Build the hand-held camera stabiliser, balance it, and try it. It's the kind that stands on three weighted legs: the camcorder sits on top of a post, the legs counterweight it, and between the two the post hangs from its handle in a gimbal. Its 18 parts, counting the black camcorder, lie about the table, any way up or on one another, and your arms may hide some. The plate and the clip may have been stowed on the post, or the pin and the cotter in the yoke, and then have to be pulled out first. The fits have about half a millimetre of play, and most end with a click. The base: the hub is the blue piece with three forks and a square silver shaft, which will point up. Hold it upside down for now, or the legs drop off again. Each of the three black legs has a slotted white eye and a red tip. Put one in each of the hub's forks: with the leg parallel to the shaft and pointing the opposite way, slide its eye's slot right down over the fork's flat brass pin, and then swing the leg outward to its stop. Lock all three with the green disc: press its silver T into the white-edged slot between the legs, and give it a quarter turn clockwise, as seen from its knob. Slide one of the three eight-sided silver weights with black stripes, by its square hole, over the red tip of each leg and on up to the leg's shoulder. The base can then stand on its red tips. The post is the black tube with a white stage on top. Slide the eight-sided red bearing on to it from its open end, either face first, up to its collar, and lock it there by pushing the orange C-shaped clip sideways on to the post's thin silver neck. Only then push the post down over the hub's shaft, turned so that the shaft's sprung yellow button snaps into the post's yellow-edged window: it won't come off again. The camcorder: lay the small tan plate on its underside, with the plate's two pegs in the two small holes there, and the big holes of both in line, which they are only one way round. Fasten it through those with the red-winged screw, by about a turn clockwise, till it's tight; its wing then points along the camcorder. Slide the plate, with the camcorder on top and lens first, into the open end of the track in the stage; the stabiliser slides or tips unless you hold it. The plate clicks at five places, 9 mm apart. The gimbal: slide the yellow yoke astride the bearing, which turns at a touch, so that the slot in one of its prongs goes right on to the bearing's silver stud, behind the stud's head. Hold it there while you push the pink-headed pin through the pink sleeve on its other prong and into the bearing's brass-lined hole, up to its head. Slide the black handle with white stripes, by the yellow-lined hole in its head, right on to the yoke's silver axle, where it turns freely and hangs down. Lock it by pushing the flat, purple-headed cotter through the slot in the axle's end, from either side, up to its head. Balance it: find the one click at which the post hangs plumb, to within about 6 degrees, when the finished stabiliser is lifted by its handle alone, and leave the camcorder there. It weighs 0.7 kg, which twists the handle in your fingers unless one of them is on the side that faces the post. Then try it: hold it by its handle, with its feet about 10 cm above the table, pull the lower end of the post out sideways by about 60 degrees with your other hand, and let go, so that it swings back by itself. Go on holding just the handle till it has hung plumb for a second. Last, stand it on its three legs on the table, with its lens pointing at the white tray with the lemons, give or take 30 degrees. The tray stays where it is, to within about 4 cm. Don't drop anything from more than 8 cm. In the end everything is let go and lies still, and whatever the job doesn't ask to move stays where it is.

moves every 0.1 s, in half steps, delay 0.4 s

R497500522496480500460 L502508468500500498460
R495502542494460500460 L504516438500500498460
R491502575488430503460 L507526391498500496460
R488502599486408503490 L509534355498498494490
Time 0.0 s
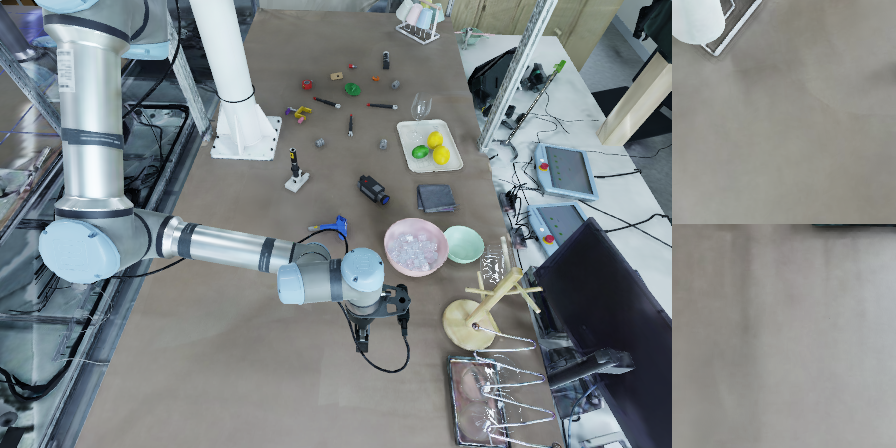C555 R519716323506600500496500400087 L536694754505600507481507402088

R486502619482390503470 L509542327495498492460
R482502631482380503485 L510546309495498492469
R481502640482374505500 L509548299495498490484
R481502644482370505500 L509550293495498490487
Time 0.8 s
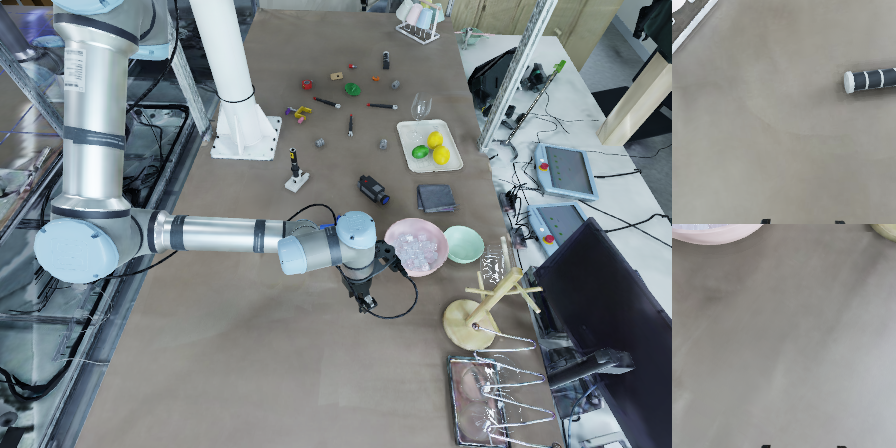C555 R516717344506600493561491421045 L538702722510599505483506402038

R482502649484366505500 L510548287493500490500
R482502649484366503500 L510548287493498490500
R482502649484366503500 L510548287493498490500
R482502649484366503500 L510550287495498490500
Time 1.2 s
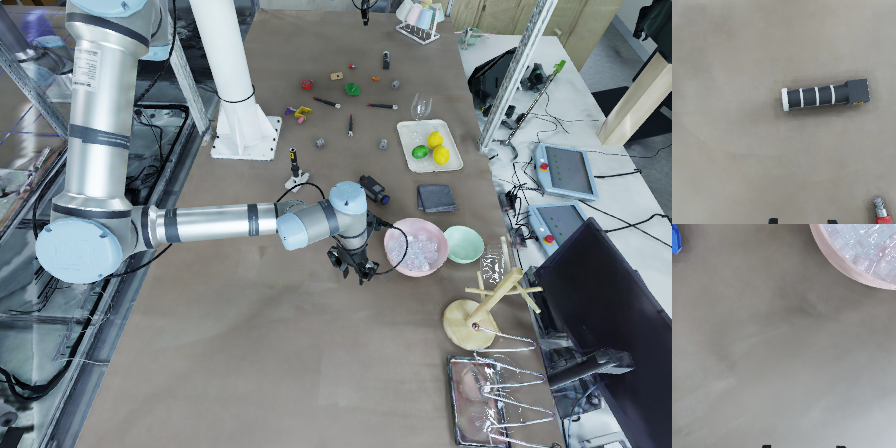C555 R514717362509599490593488466045 L539708698513599503484506402035

R482502651484368503500 L510550285495498490500
R482502651486368503500 L510550285495498490500
R482502653486368501500 L508550285495498492500
R482502655486366501500 L508550289495498492500
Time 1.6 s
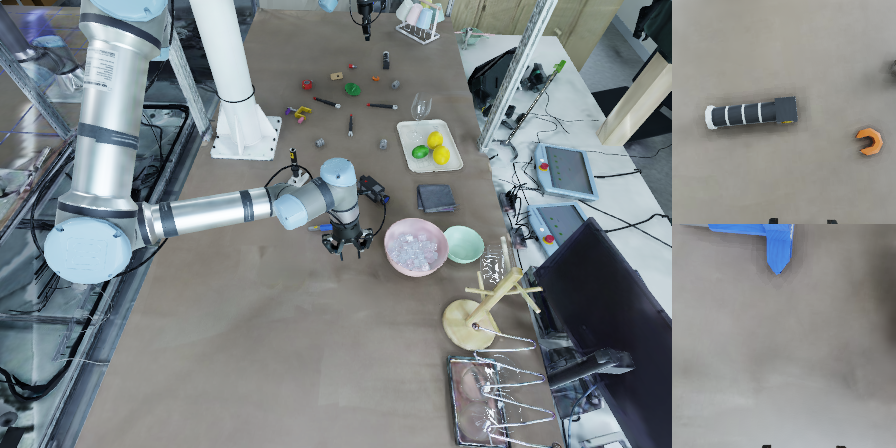C555 R512718377512599489598490515045 L541714676517599502484504401035

R482502655486368499500 L508550289495498492500
R482502655486368497500 L508550289495498492500
R483500641488382497500 L509550291495498490500
R484500629490392495500 L509550293495498490500
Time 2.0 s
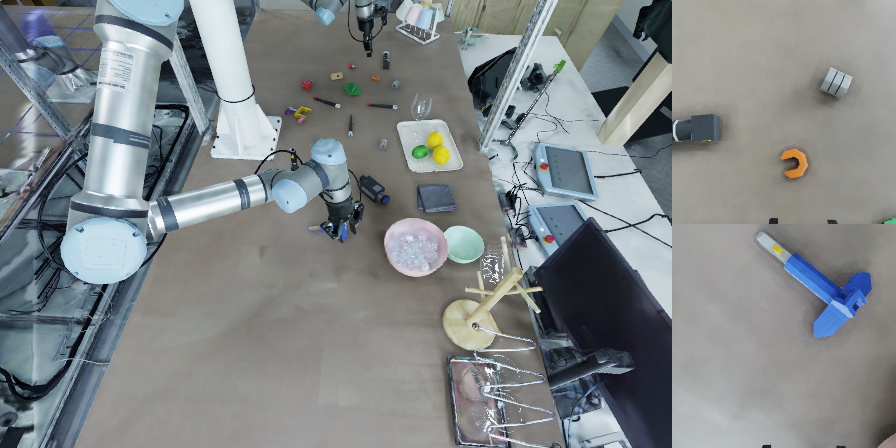C555 R510718398517598491571494571045 L542720647521598500485503401035

R490500593494424496500 L508544313495498492500
R494498563496450496500 L505540331495498492500
R496498536498472498500 L504528377496500494500
R499498520500486498500 L501518420
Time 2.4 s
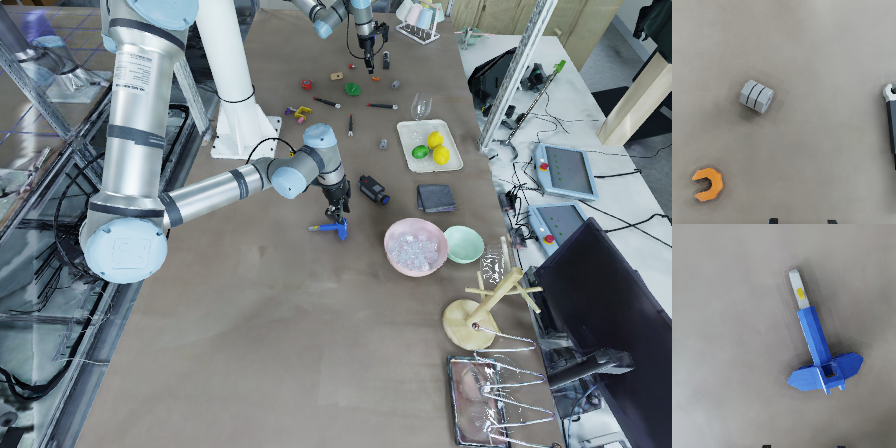C555 R507719415521598496525499597045 L544727622524597498486502401035

R499498510500494500500 L501510454
R500498506 L500506476
R500498504 L501502488
L500502494
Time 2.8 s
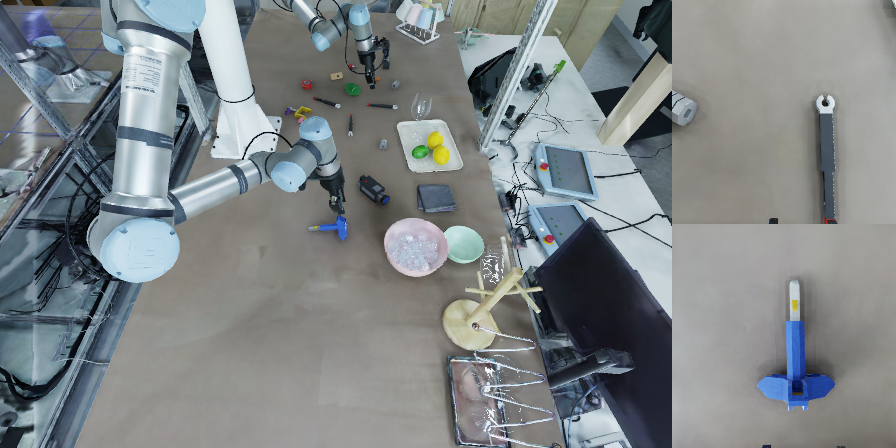C555 R507719422523597498505500600045 L544731604527596497487500401035

L500500496
hold
hold
hold
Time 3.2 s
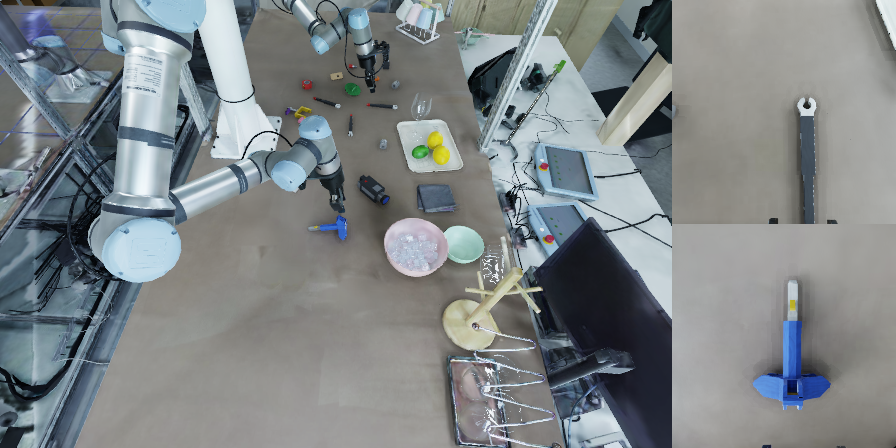C555 R507719423523597499503500600045 L544732601528596496487500401035

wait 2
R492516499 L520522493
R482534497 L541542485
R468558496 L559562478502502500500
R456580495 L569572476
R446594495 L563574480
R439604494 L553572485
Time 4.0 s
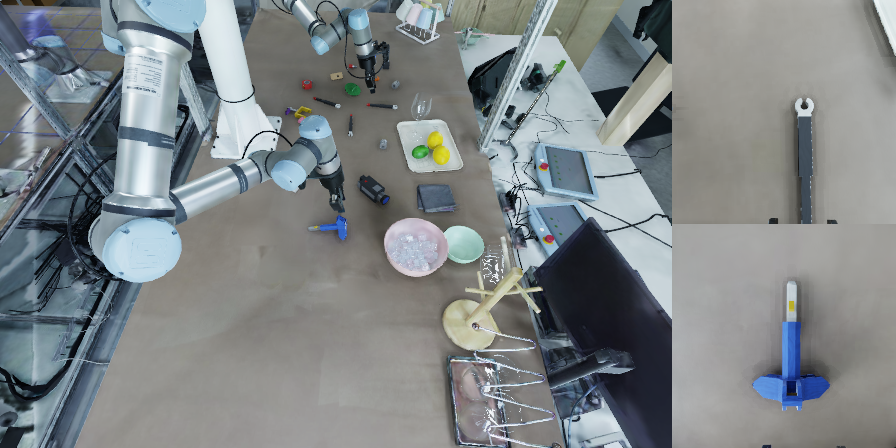C555 R506719423523597499504500600045 L545733600528596496487500401035

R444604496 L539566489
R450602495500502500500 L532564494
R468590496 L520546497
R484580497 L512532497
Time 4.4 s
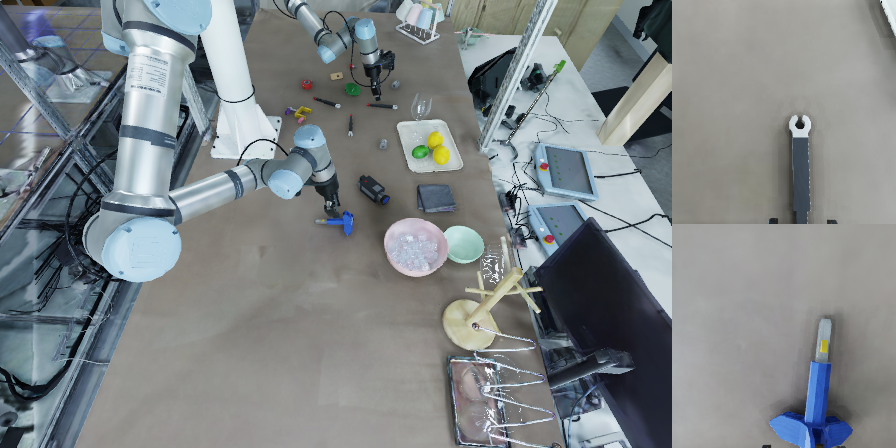C555 R501729423523597499504500600045 L553742597528596497486501401035

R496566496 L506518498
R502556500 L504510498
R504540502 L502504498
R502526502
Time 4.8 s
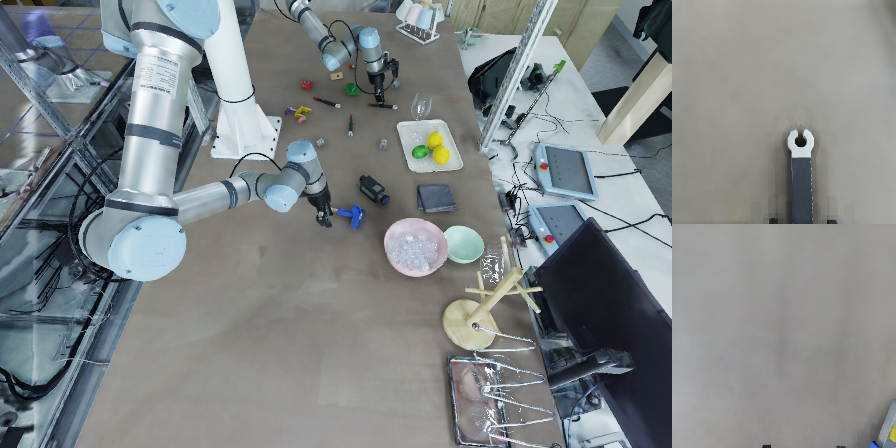C555 R495740422523597498505501600045 L556748597528596497486501401035

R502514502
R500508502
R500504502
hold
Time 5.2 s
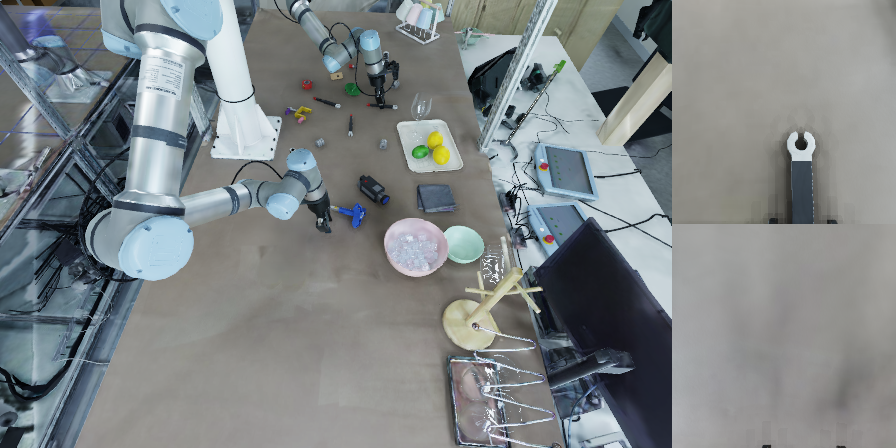C555 R496746422522597498506501600045 L557750597528596497486501401035

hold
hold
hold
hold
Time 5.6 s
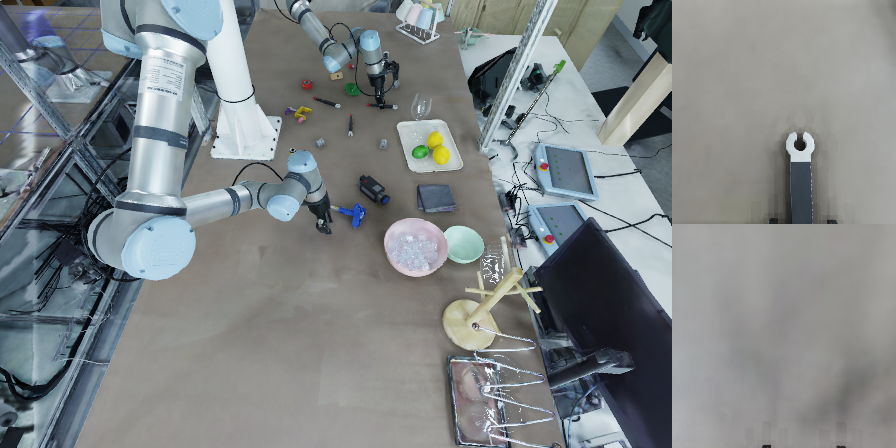C555 R496747422523597498505501600045 L557750596528596497486501401035

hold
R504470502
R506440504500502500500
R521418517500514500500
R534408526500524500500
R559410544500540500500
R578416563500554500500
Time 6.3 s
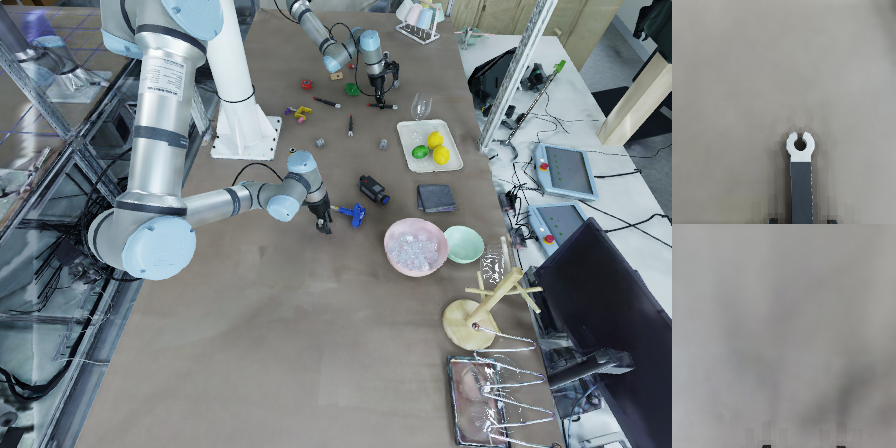C555 R496746422523597499505500600045 L557750596528596497486501401035

R595420576500564500500
R606424585500572500500
R584442567500558500500
R559458546500540500500
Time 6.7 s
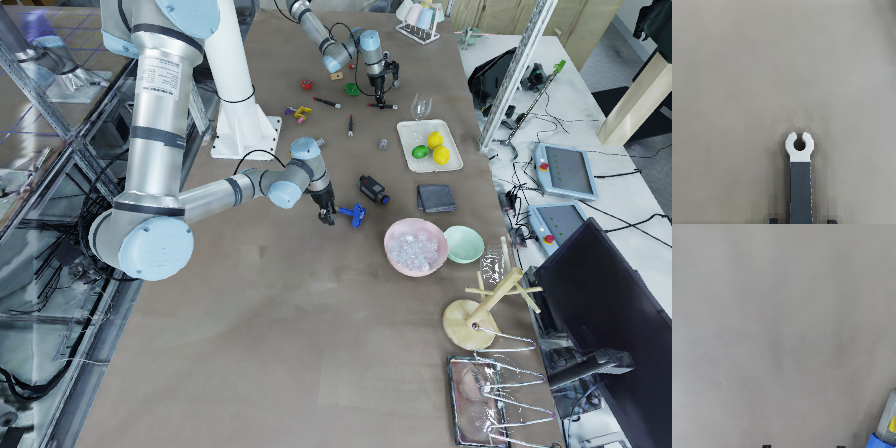C555 R501736426523597496516500599045 L557750596528596497486501401035

R534476526500524500500
R515488511500512500500
R506494502500506500500
hold
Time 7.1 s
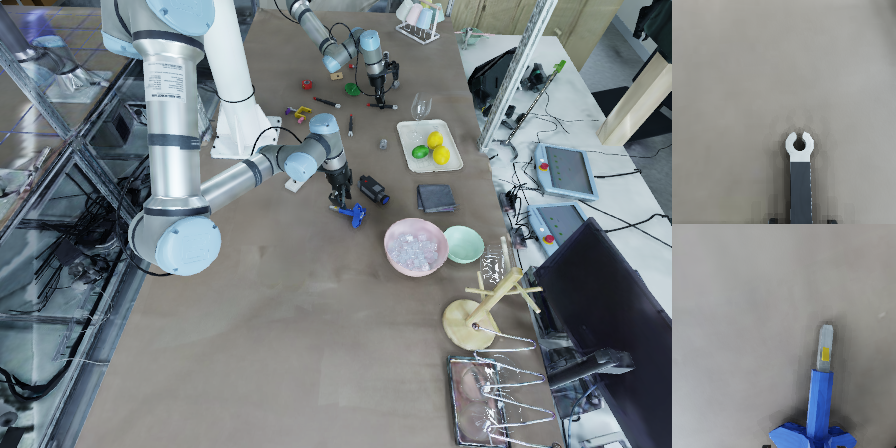C555 R512728436521597491541500591045 L557750596528596497486501401035

hold
hold
hold
hold
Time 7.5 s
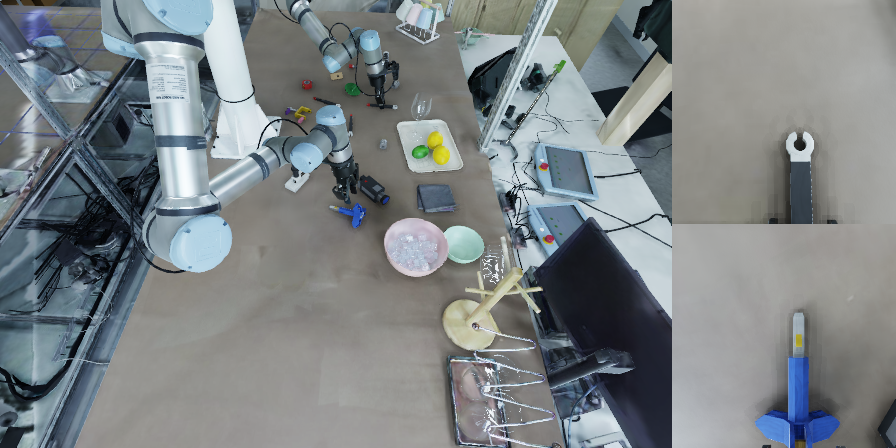C555 R514726437521597490546500589045 L557750596528596497486501401035

hold
R490528505
R483556511
R477582518
R475600518
R481596513
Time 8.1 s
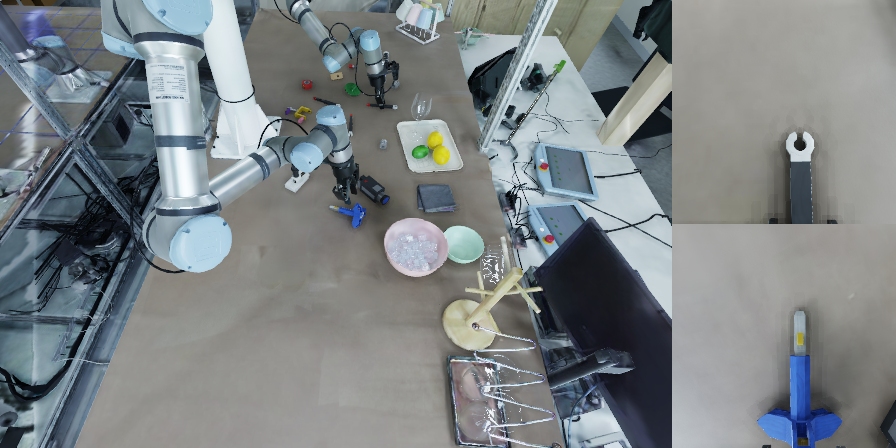C555 R514726436520597489546500589045 L557750596528596497486501401035

R489590509
R498580504
R504572502
R506552502
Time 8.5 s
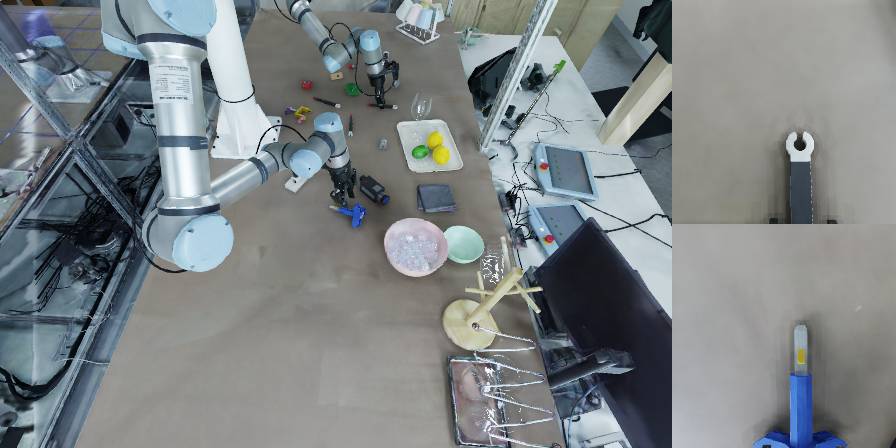C555 R512736438520597490546500589045 L557750596528596497486501401035

R504534502
R504520502
R502510502
R502506502
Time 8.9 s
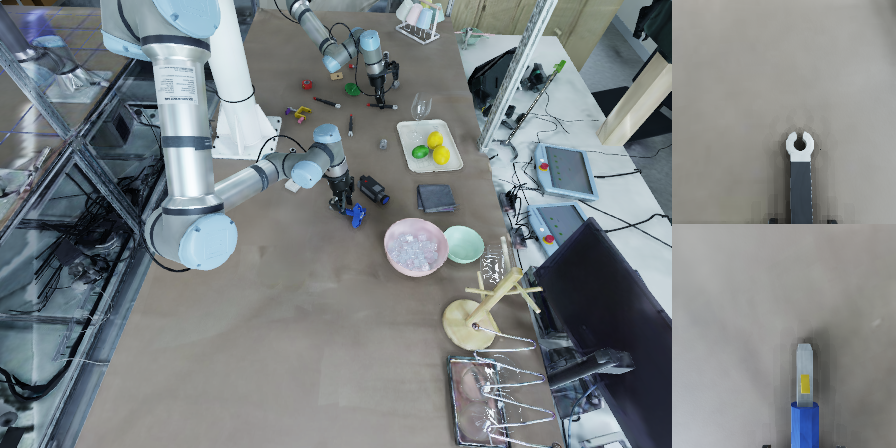C555 R511745438520597490546500589045 L557750596528596497486501401035

R500504502
R500502502
hold
hold
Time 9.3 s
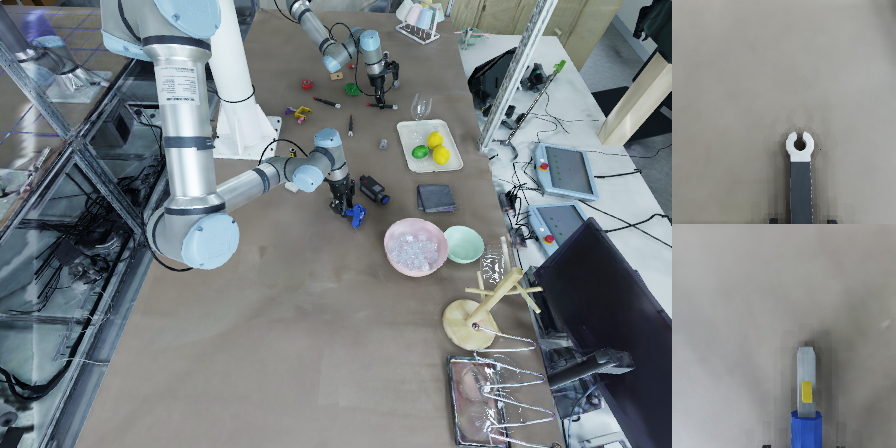C555 R512747438520597490546500589045 L557750596528596497486501401035

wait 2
R500500500500500502460 L500500500500500500466
R500500500500500502460 L500500500500500500465
R500500500500500502460 L500500500500500500465
hold
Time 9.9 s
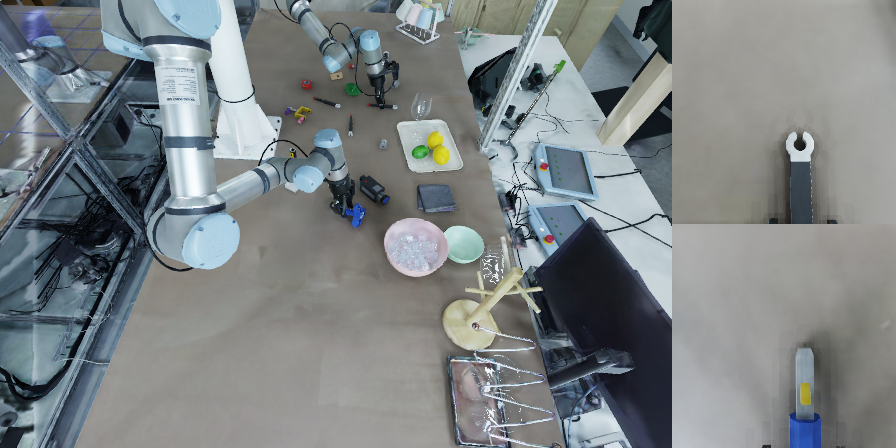C555 R512747439521597490546500589045 L557750596528596497486501401035

R500500498500500500468 L500500500500500500472
R500500498500500500480 L500500500500500500486
R500500498500500500480 L500500500500500500487
R500500498500500500480 L500500500500500500487
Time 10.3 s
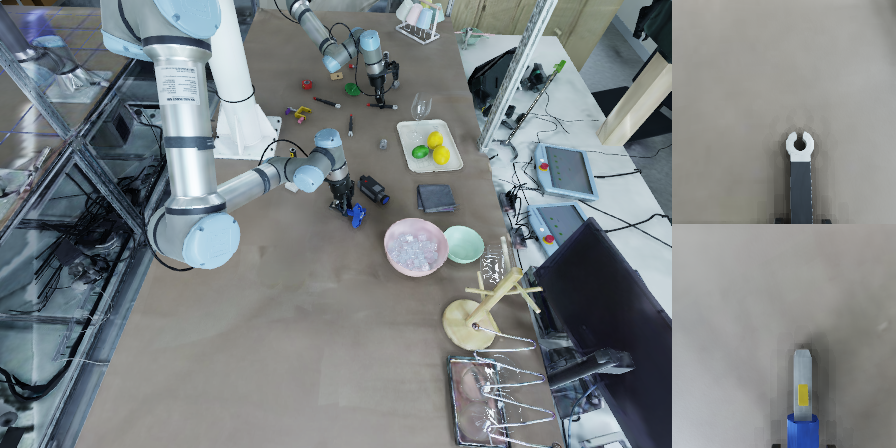C555 R512747439520597490546500589026 L557750596528596497486501401021

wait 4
R500476502 L500476500
R500452502 L500450500
R505418508500498496490 L491412489494494498490
R507392516499494492490 L487382479488486497490
R521380543503486478490 L473358460478470495490
R533374570504476464490 L462342444468458494490
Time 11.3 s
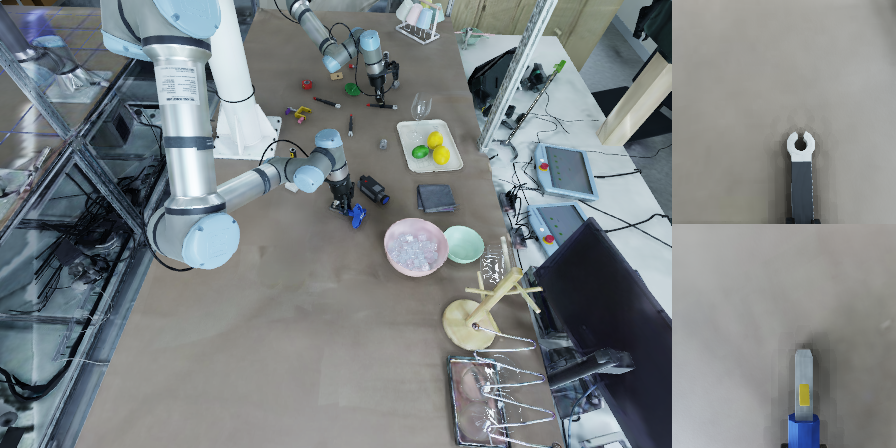C555 R512746438520598490546500589020 L556749596528596497486501401013

R545376603505468450490 L453330429457444493490
R553380631506460441490 L449322419449436493490
R558380651508458435490 L449314417444430496490
R559382663510456433490 L447310417438426498490
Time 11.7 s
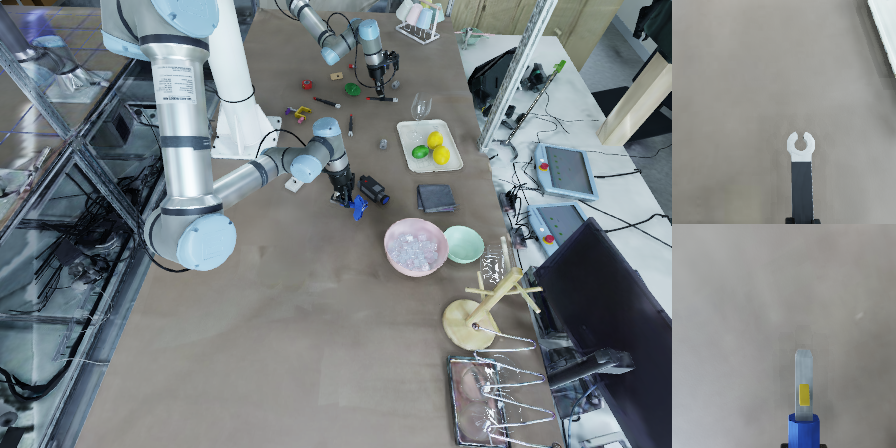C555 R513734441525596491543497590020 L554734593529595493493495400013

R559382671510456433490 L447306423432424502490
R557382675510458435490 L449302431428422505490
R555384677510458437490 L456296443423420511490
R553386677508460437490 L463290452417418513490
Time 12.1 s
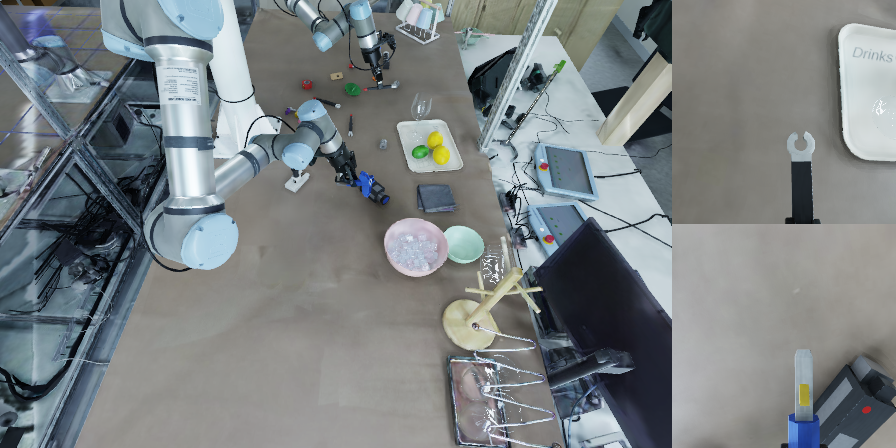C555 R520720456549587499525487596020 L549713583535592482520474406013

R551392675508462439490 L470286464411418520490
R549392677508462441490 L474286472407418524490
R549396677506464443490 L482290473402420530490
R548396679506464443490 L486294473398422537490
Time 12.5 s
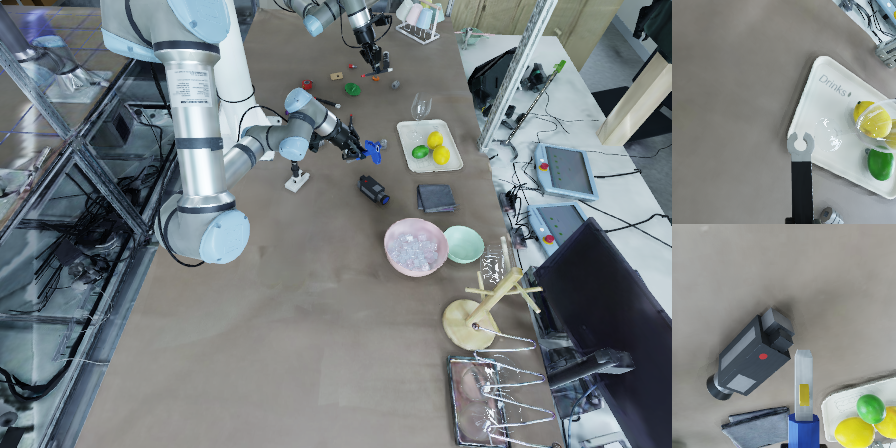C555 R527706477569571513502479598020 L543689575542585468549449429013

R548400679507466445490 L494306462395426543490
R546400681507466445490 L499314452393430549490
R546402681507466447490 L506330431393436553490
R544404684507466447490 L510342413391442557490
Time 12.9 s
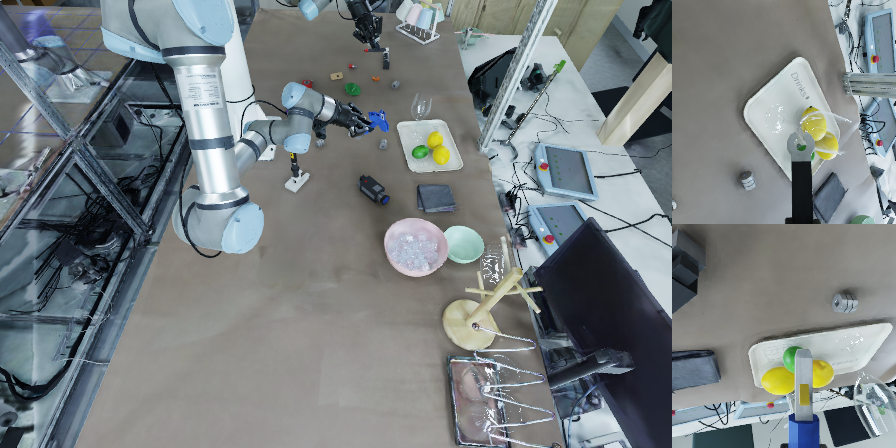C555 R534694499581551527481478596020 L540664571548573452572436474013

R544406682507468449490 L515364397396450559490
R542408680507468451490 L521384388400456561490
R539416664505472456490 L521410394413466554490
R534424648506476462490 L522430402427474549490
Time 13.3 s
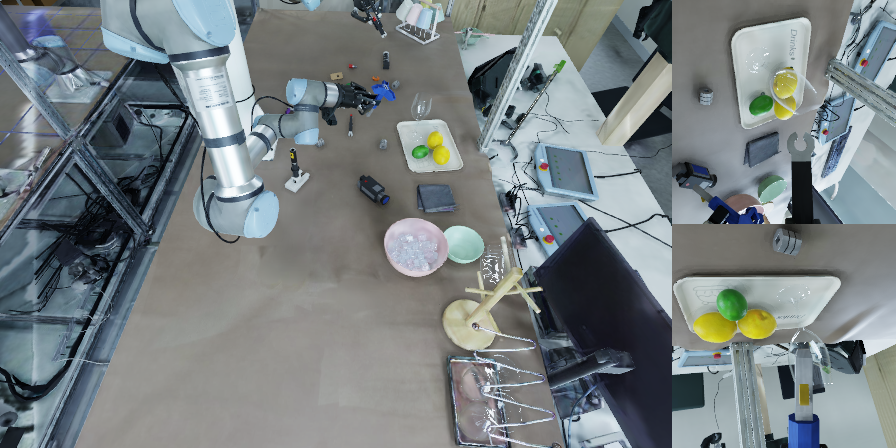C555 R540682520586532541463482591020 L540643565551558436584452524013

R523444607504484472490 L517464423444482538490
R514462569503490482490 L512492439460488527490
R509478540501494490490 L506516462475494518490
R505488520502496496490 L500532476485496509490
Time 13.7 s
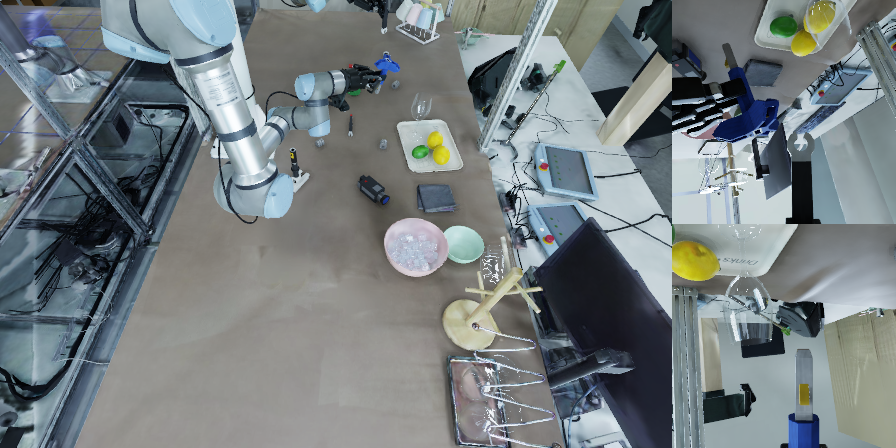C555 R545672541584514552449489585020 L543630552552542425585488552013

R503492510 L499528486492498505490
R500494506 L497522492
R500496504 L500514498
L500508500
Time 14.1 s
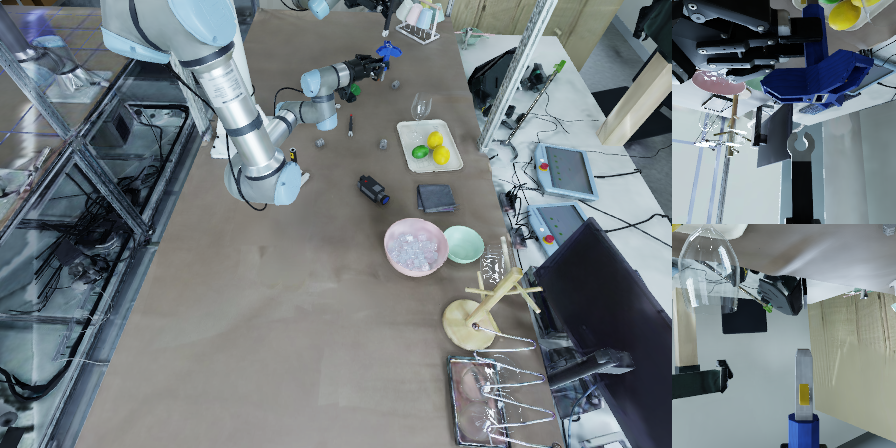C555 R546668549583508556445492583020 L545629545551536422583505556013

L500504500
hold
hold
hold
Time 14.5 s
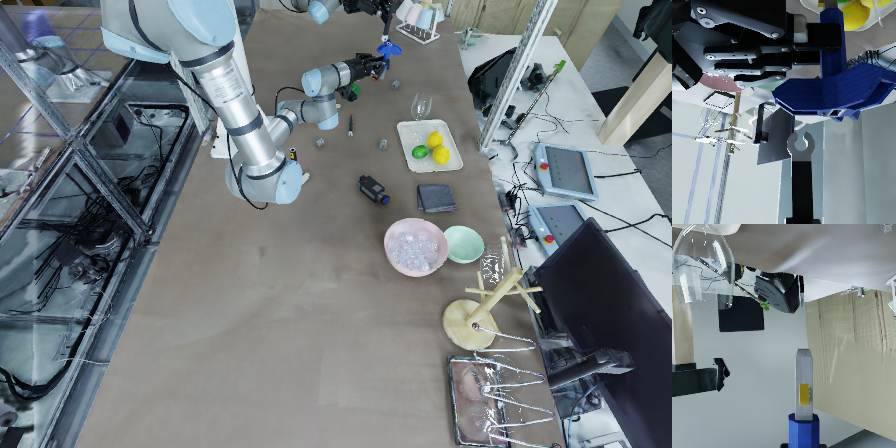C555 R546668550582507557444492582020 L544631544551535421582507556013

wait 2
L500502500
L502506500
L502510502
L504512502502502498490
L502514502
L502512502
L500512500
L500510500
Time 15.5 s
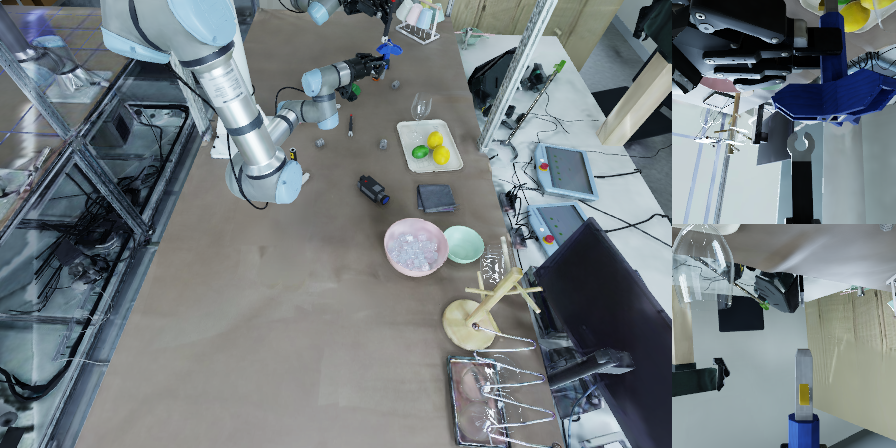C555 R547668550582507557444492582020 L544632544551535421582507556013

L500510500
L500510500
L500510500
L498510500
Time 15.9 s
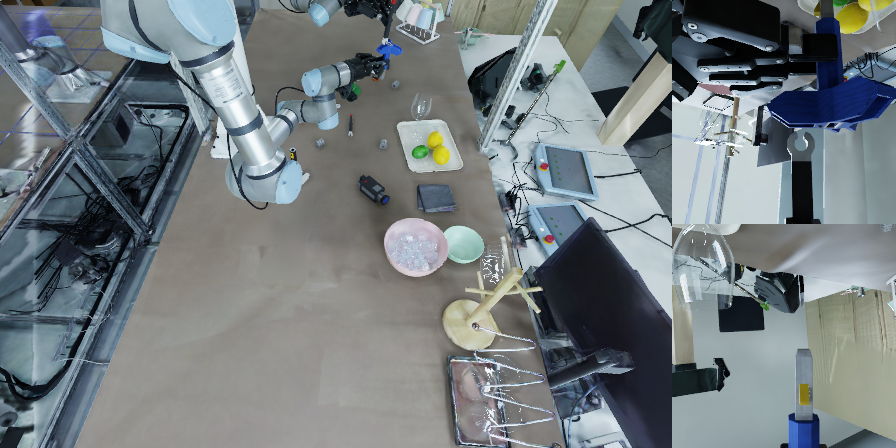C555 R547668550582507557444492582020 L545634545551535421583506556013

L498512500
L498514500
L498516500
L498518500
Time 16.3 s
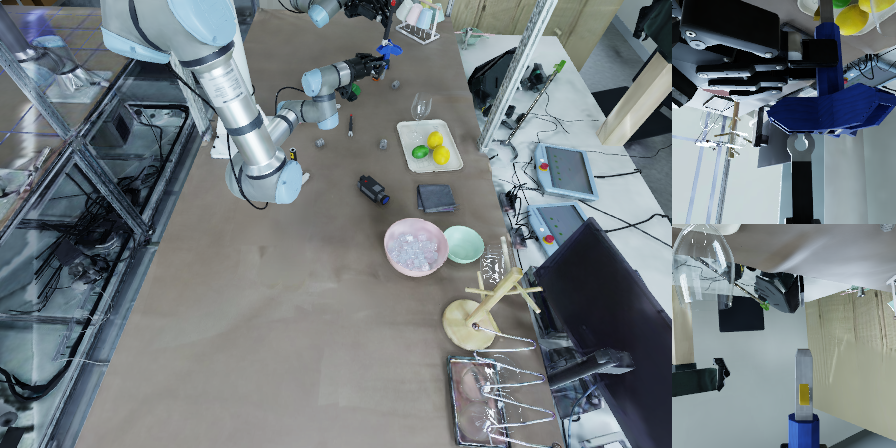C555 R547668550582507557444492582020 L545635545551535421583506556013

L498518500
L498518500
L500516502
L500514502
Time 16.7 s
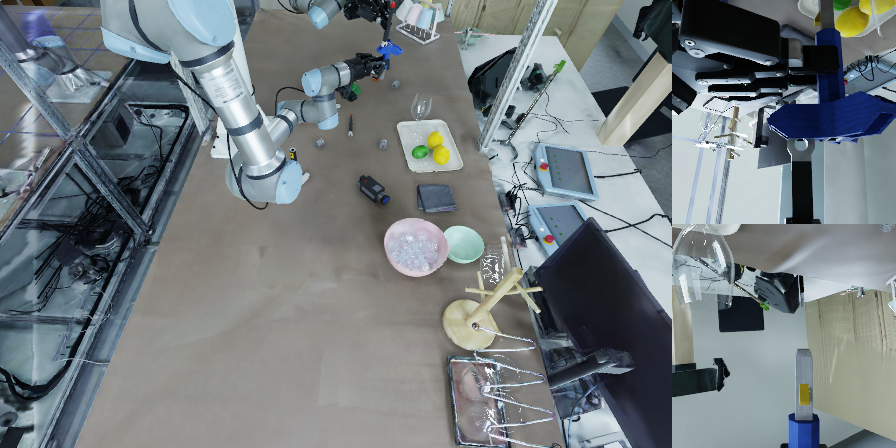C555 R546668550582507557444492582020 L544637545551535421583506556013

L500512502
L500510502
L500508502
L500504500
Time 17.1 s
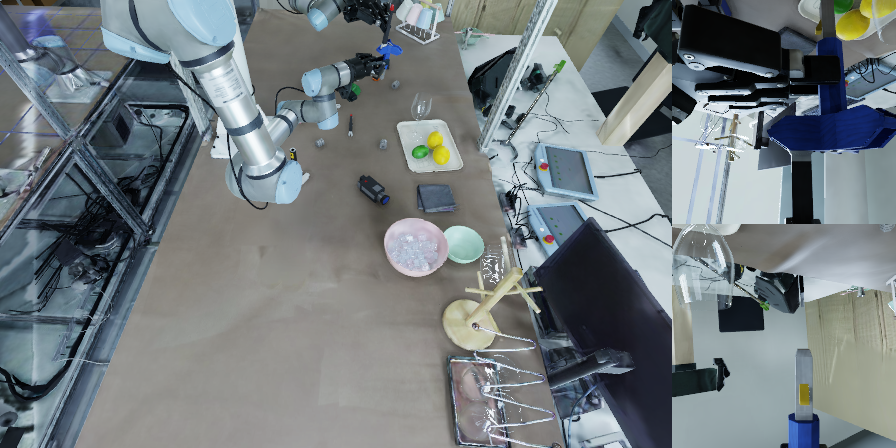C555 R546668550582507557444492582020 L544639545551535421583506556013

hold
hold
hold
hold
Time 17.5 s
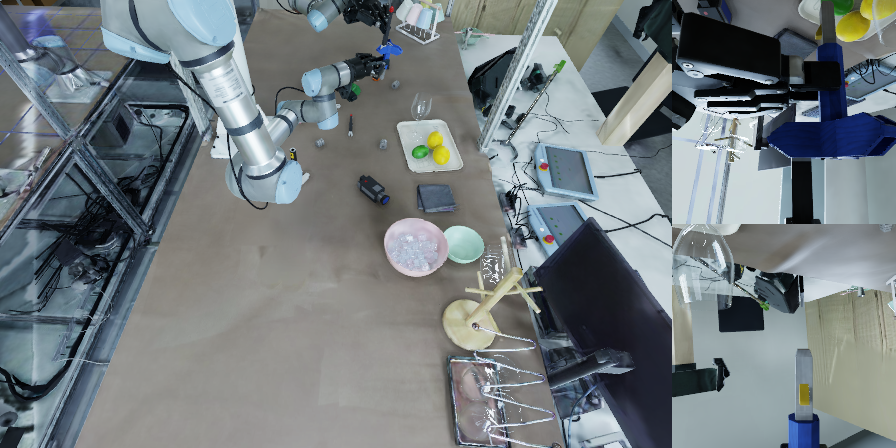C555 R546668550582507557444492582020 L544640545551535421583506556013

L496500496507500490490
L490500493515502479490
L481502487524502464490
L475502484533504454490
L471506482538504443490
L469508480542506437490
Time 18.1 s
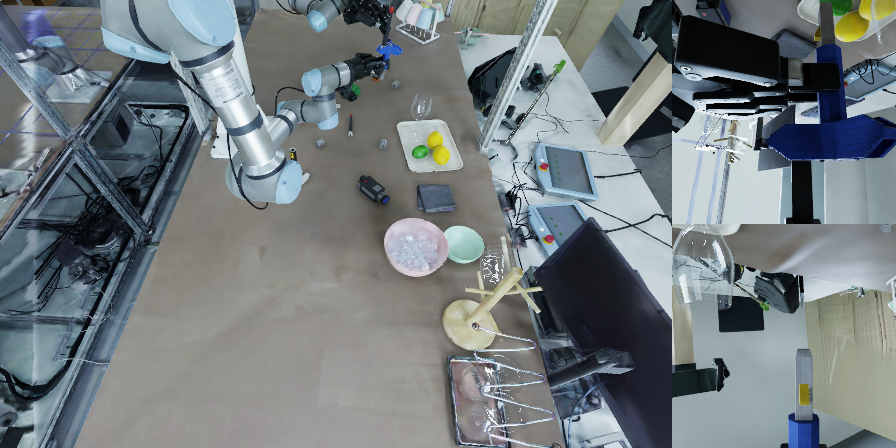C555 R546668550582507557444492582020 L544640544551535422583503556013

L467512480544506435490
L467516482546506433490
L469520482548506433490
L469522484548506433490
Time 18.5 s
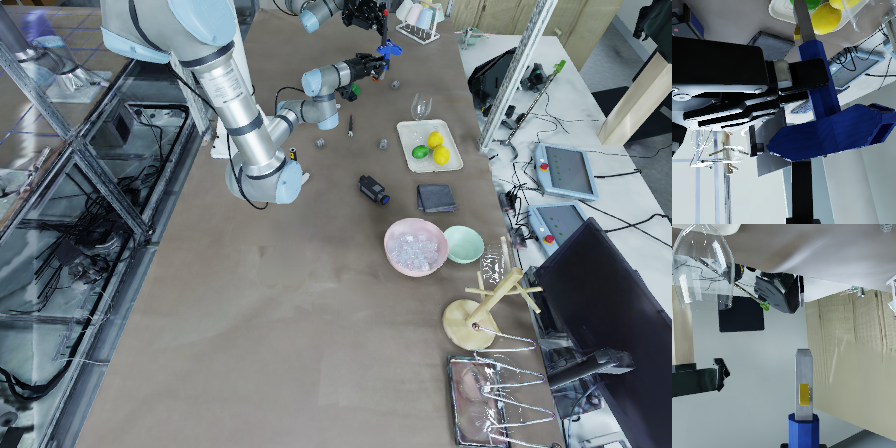C555 R546668550582507557444492582020 L541640542557534425582479553013

L471524484548506433490
L473526486546506433490
L477526489542504439490
L481526491537504446490
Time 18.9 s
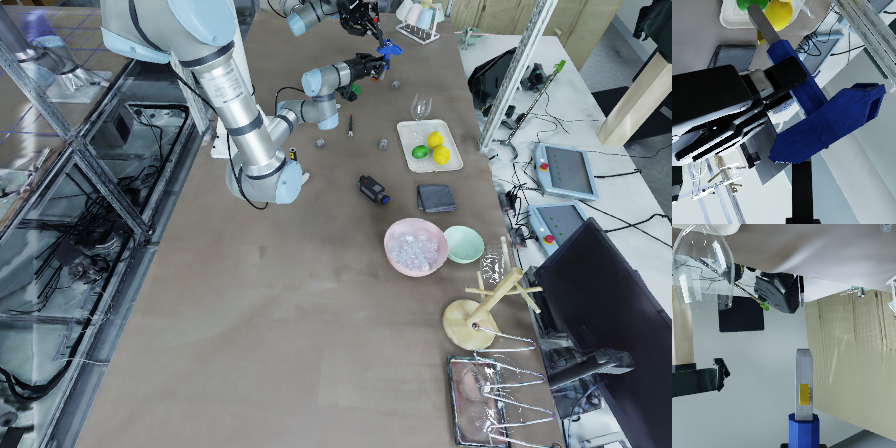C555 R546668550582507557444492582020 L537642540564530430573447544013

L488518495527502460490
L492512497516502475490
L496506498509500485490
L498504500506500494490
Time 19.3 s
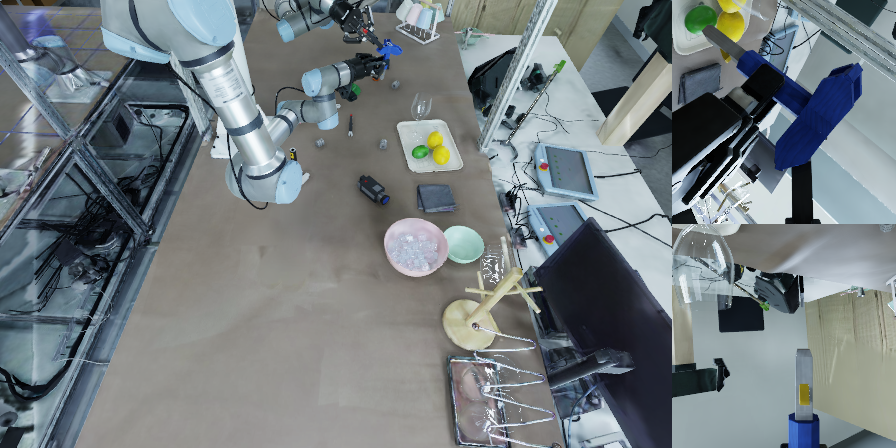C555 R546668550582507557444492582020 L534645538570525433558425532013

hold
L500500500502500500515
L500500500500500500515
L500500500500500500515
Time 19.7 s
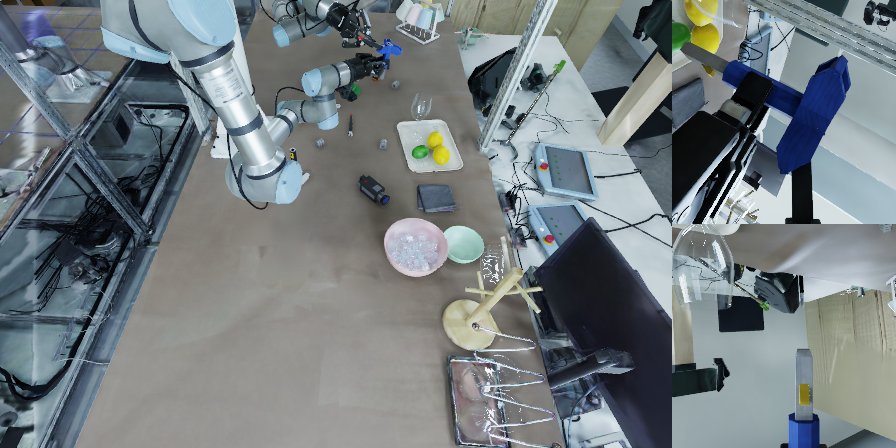C555 R546668550582507557444492582020 L533647538572522434547415524013

L500500500500500500515
L500500500500500500514
hold
hold
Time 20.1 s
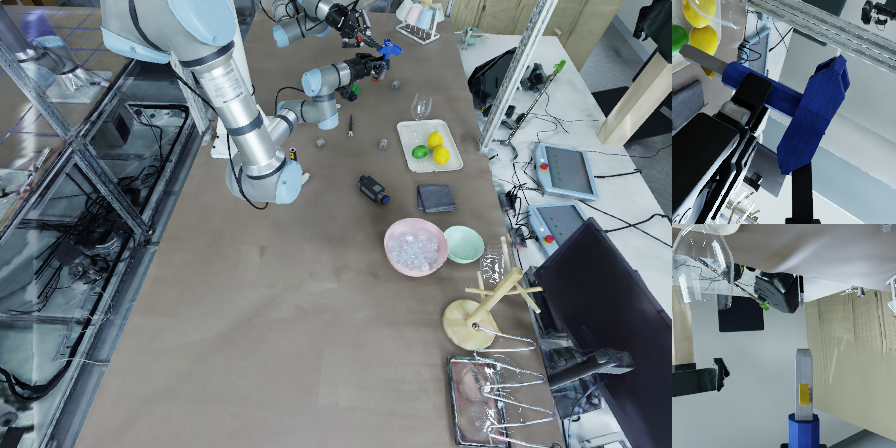C555 R546668550582507557444492582020 L533647538572522435547415523014

hold
hold
hold
hold
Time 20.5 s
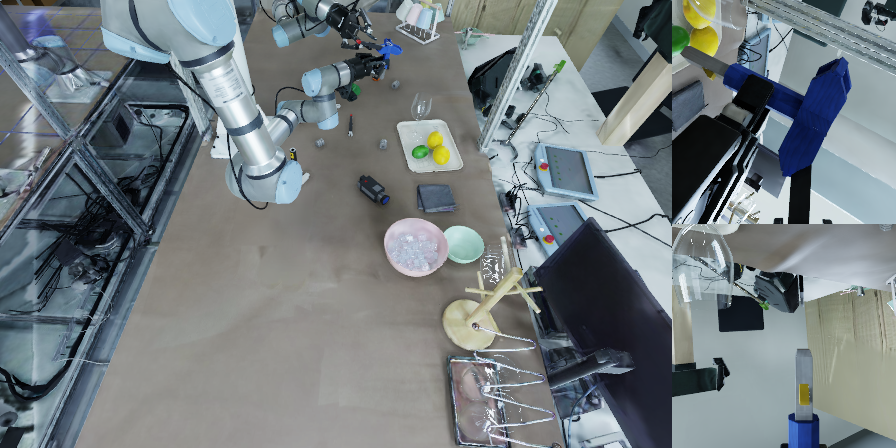C555 R546668550582507557444492582020 L533647538572522435547415523028

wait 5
L483494515
L468490530
L443490554504502500507
L426494571506506498507
L419522583522516495507
L416548594534528492507
R517512487488490503490 L418586599551542489500
R533524476478480505490 L420618603567554486500
R548536463466472508490 L423644607577562483500
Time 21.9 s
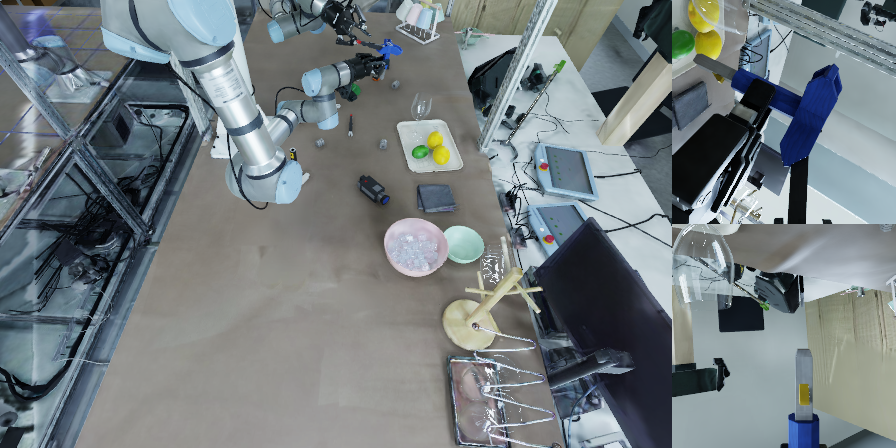C555 R546668550582507557444492582020 L526646544571523434547414521030

R557544454460466509490 L425658613585568481500
R546536461468472508490 L423666617589572480500
R532526472478480505490 L422670621591574480500
R519518483486490503490 L420670623591574480500
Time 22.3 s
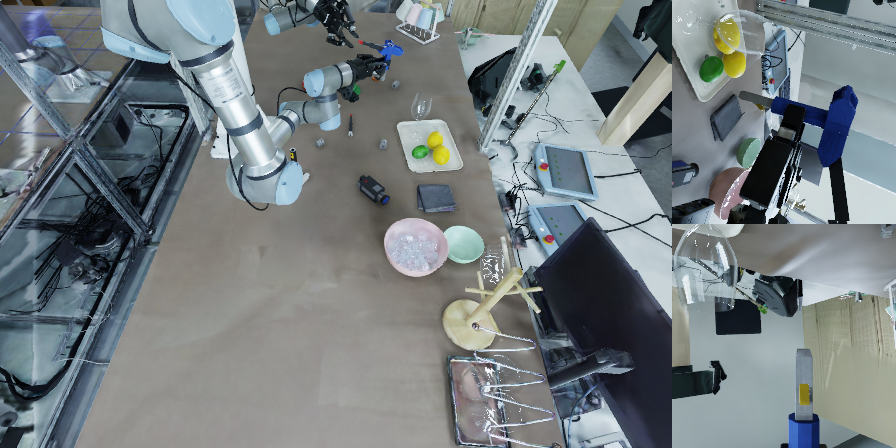C555 R549669548579511560440495580020 L516657556560535429544410493035

R509512489492496503490 L418670626589574480500
R506508494 L418668628589574480500
R502506496 L418668628589572480500
L416668628589572480500
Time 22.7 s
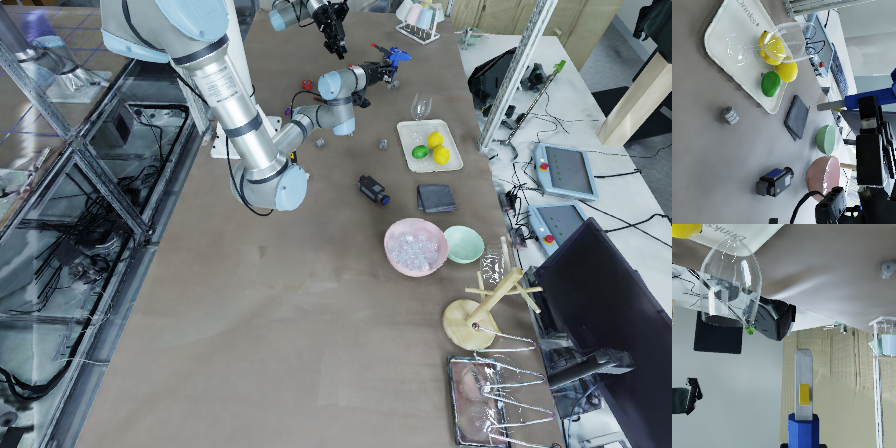C555 R554673544572521567431503573020 L507678569543558431527419449035

L414668628589572480500
L416664628589572482500
L418662628589572482500
L425644617581566483500
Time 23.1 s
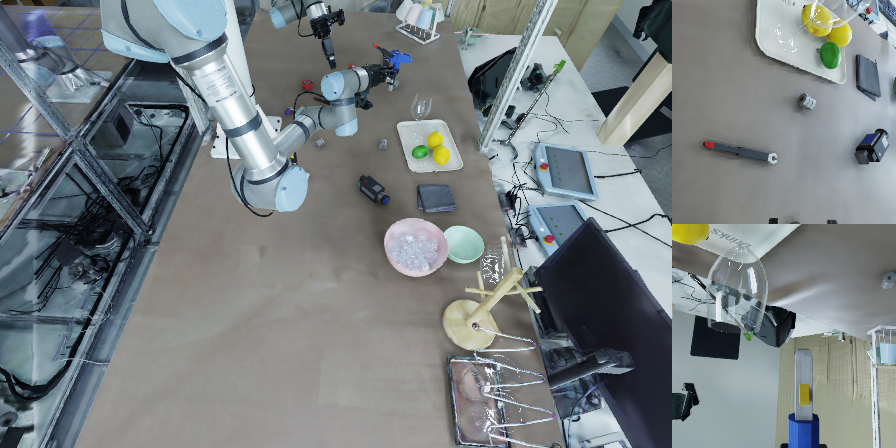C555 R555674544571523566431504572020 L497698584530578446500443418035

L433630607573560485500
L451592577551544489500
L469560552534528494500
L482534531520516497500
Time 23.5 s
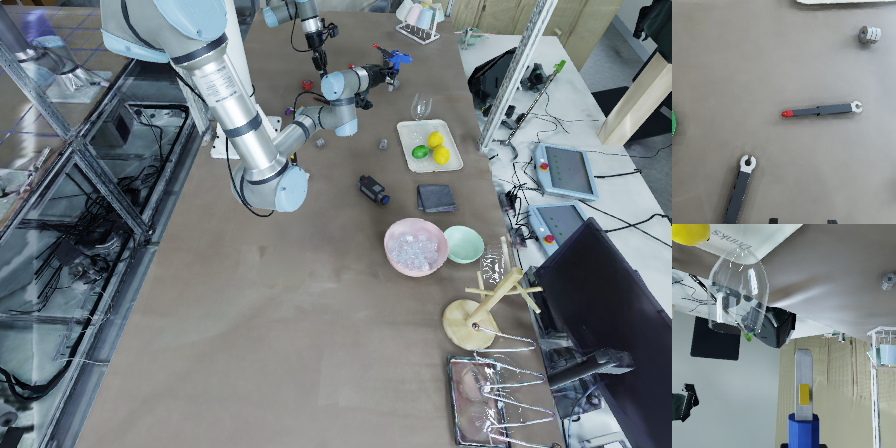C555 R555674543571523566431504572020 L488718599524592470471477407035

L491518519510508497500
L497510510506504500500
L499506508
L500504504
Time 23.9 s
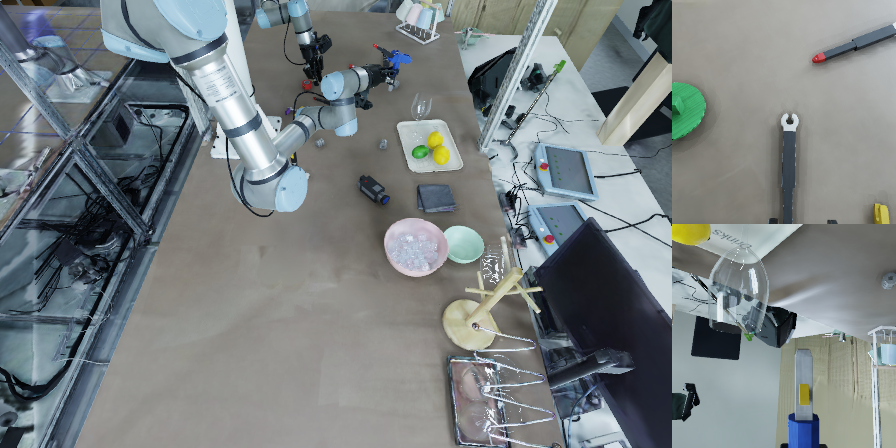C555 R555674543571523566431504573020 L482728607524596484455497411035

L500500502
hold
hold
hold
